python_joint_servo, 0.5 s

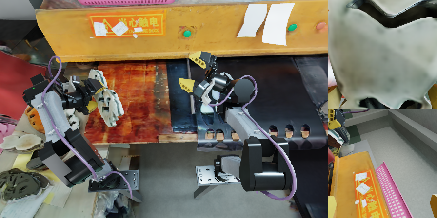R joints -1 69 35 71 -66 -42, 277 -84 495, 34 91 24, 13 -30 94, 93. L joints 34 78 71 -72 56 -4, 281 253 372, 54 -63 -55, 25 -51 82, 86. Camera -154 4 970, 51 -1 -86, -5 -100 -2
right.servo_j([-0.016, 1.199, 0.611, 1.231, -1.152, -0.733])
right.gripper.move(0.093)
left.servo_j([0.588, 1.365, 1.238, -1.261, 0.971, -0.073])
left.gripper.move(0.086)

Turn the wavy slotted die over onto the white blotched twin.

right.servo_j([-0.017, 1.199, 0.611, 1.186, -1.143, -0.758])
left.servo_j([0.717, 1.471, 1.385, -1.308, 0.853, 0.076])
left.gripper.move(0.045)
